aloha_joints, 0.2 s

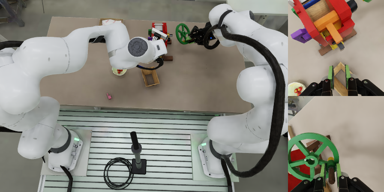R joints -13 -1 18 -133 59 134 -17, 542 -250 112, 21 62 -75, -24 -71 -66, 23. L joints -96 -4 44 -132 35 151 -53, 396 -52 142, 43 -20 -88, -42 -91 0, 28. Camera -204 -17 1076, 38 0 -92, 4 -100 1
[-1.675, -0.073, 0.773, -2.296, 0.606, 2.636, -0.916, 0.32, -0.225, -0.026, 0.310, -2.330, 1.035, 2.344, -0.292, 0.27]

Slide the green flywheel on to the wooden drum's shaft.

[-1.675, -0.073, 0.773, -2.296, 0.606, 2.636, -0.916, 0.31, -0.244, 0.011, 0.283, -2.318, 1.176, 2.243, -0.512, 0.00]
